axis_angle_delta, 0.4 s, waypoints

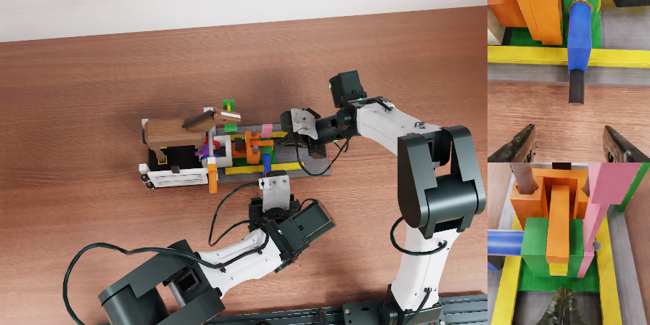R 389 -67 53, 3 80 -60, 100 -1 4, 0. L 264 -21 60, 70 2 -71, 3 -100 -1, 41. Camera 49 61 910, 33 -4 -94, -8 -100 1

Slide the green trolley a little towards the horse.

right position: -1.6 0.4 -1.6; rotation: -0.94 -0.19 -0.28 8.6
left position: -0.3 0.4 0.1; rotation: 0.04 -0.48 0.87 0.7; gripper: 4.1
